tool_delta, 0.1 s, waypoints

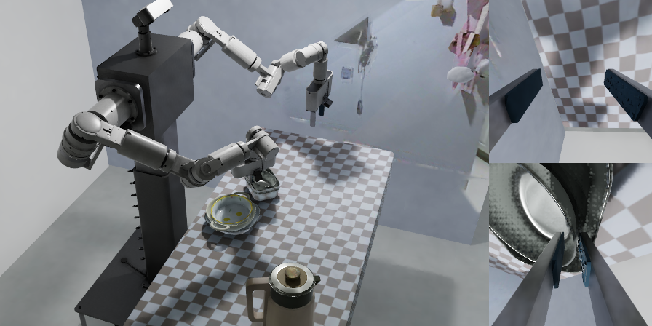R 33 1222 1678, 1 90 44, -93 17 -33, 15. L 289 1119 1952, 4 99 16, -51 16 -84, 69. Camera 1280, 0 56 83, 100 0 0

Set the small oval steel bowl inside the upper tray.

R492497481501500500501 L500500500500500500501
